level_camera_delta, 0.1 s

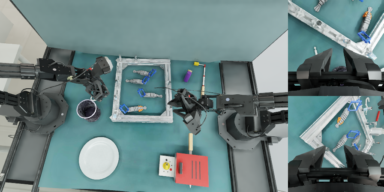R 129 675 210, -66 73 14, -57 -62 54, 43. L -173 691 297, 43 90 7, 50 -17 -85, 25. Camera 802, 1 93 36, 100 -1 0

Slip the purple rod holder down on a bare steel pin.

R514492534507503490499 L489498504495496511499
